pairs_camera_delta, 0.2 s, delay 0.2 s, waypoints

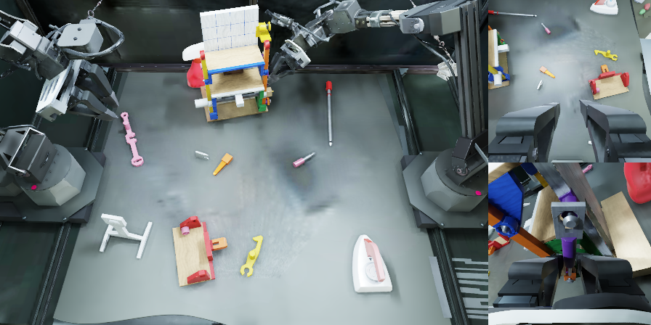R 65 -224 984, -76 62 16, -15 -42 89, 13. L -233 -94 646, 60 45 66, -3 84 -54, 21. Camera 810, -1 -54 -84

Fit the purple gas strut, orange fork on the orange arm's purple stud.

R: position x=+0 y=-4 z=+0 rotation rx=-0.3 ry=-0.4 rz=+0.4 grip=-13 | L: position x=+0 y=+0 z=+0 rotation rx=-0.1 ry=+0.0 rz=-0.1 grip=+1
